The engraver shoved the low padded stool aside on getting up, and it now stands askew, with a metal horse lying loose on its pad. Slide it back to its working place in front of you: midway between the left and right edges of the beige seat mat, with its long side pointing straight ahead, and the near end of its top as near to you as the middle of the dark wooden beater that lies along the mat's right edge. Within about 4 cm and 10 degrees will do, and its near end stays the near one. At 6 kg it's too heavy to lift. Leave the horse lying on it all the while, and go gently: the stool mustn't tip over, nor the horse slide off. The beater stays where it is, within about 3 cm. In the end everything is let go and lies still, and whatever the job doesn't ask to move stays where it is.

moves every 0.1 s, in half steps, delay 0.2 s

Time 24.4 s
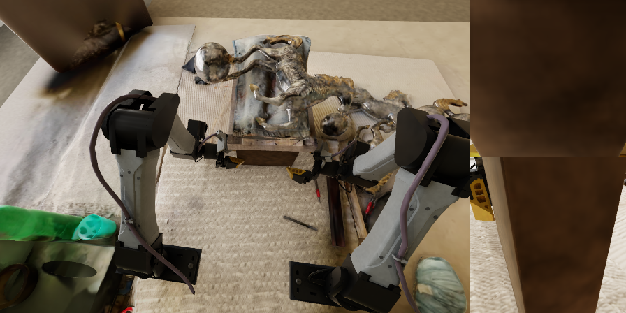C565 R545649324410512542543502590094 L505654327597524496496500400041

R491504514508494496500 L497500503
R491502514510494497493 L497500503
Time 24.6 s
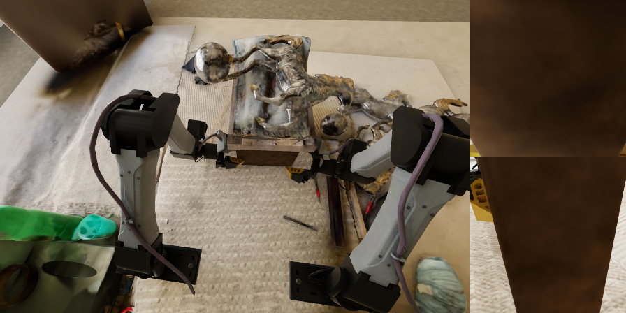C565 R544650324409513540541505591094 L505654327597524496496500400041

R490502511505494498493 L497500503
R493500508505496498486 L497500503
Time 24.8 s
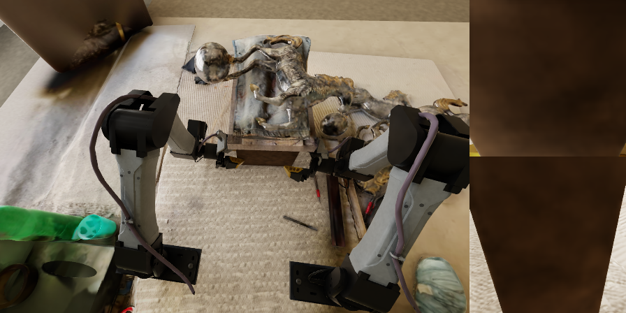C565 R543651325409513539539504592092 L505654327597524496496500400041

R498498506505498498486 L497500503
R501500503504498499486
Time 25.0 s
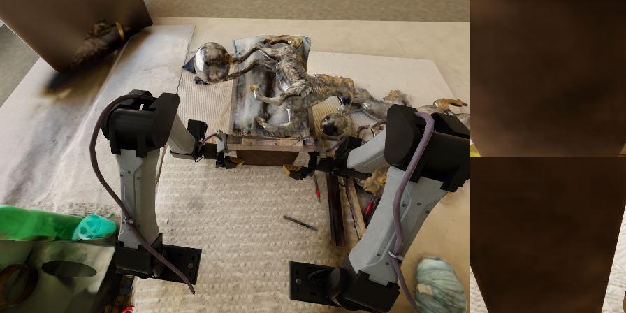C565 R542651326408513537538504592085 L505654327597524496496500400041

R501500503504500499486
R503500503505500498491
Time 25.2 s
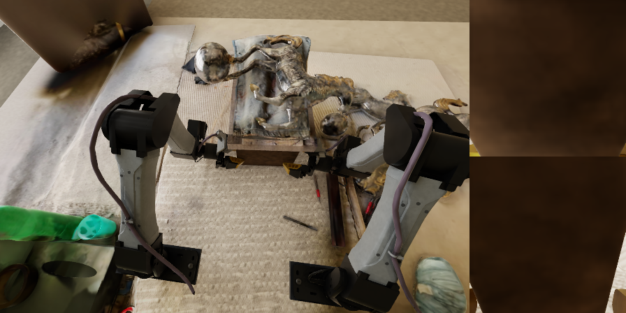C565 R541651326408513537537504593073 L505654327597524496496500400041

hold
hold
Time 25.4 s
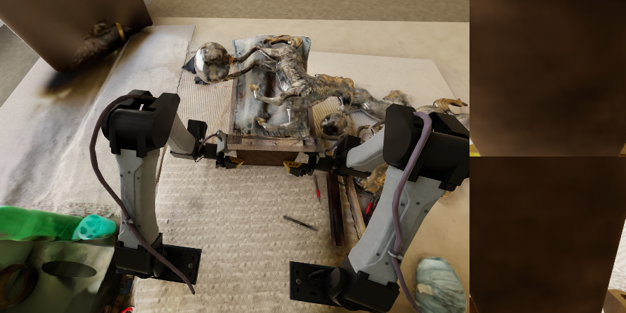C565 R542651327408513537537501593064 L505654327597524496496500400041

R501498503
hold
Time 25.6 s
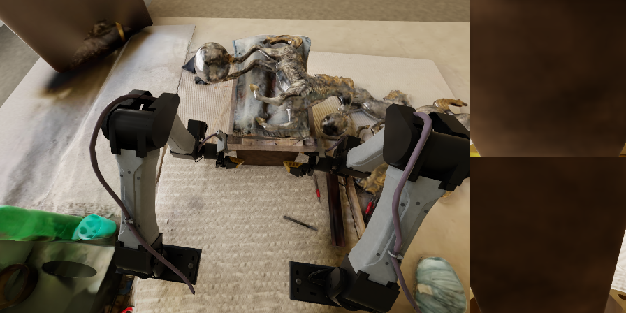C565 R541651326408513536537503593063 L505654327597524496496500400041

R501498503503500499493
R502498501503500499493
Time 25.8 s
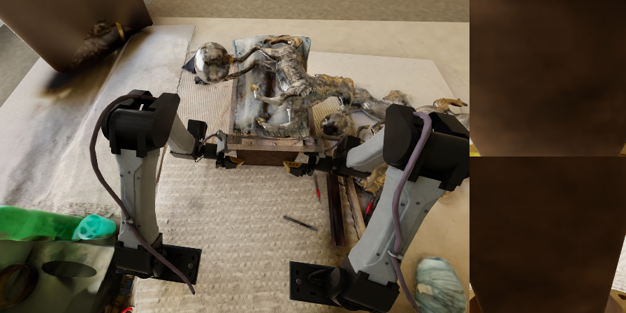C565 R541651326408513536537502593063 L505654327597524496496500400041

R502498501502500501486
R501498503500500500486
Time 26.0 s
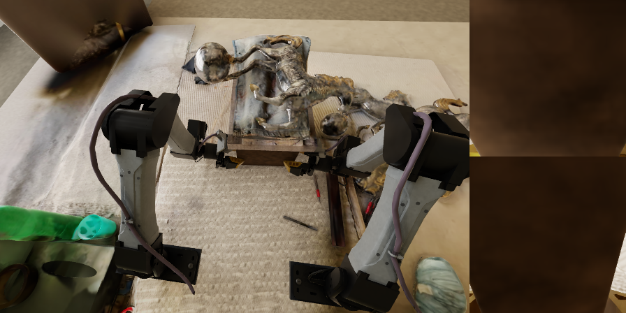C565 R541651326408513537537502593058 L505654327597524496496500400041

R501498503500500500486
R502498501500500500486
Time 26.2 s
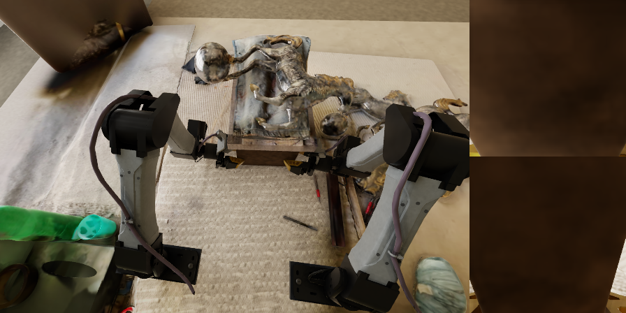C565 R541651326408513537537501593050 L505654327597524496496500400041

R502498501500500500493
R501498503500500500493
